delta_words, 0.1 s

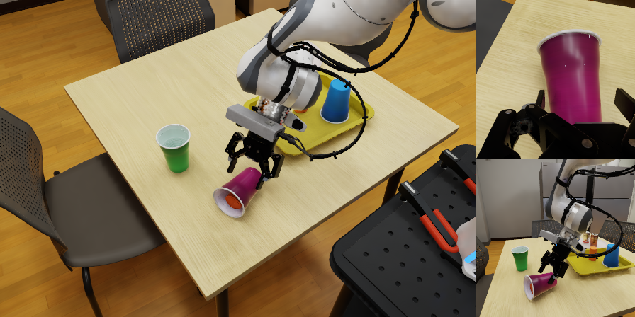R 3 784 611, -39 76 -53, -78 2 62, 88. Camera 836, -1 75 66, 100 1 0

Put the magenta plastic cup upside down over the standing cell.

R left 1 up 21 near 8 tipnear 2 ccw 1 tipleft 3
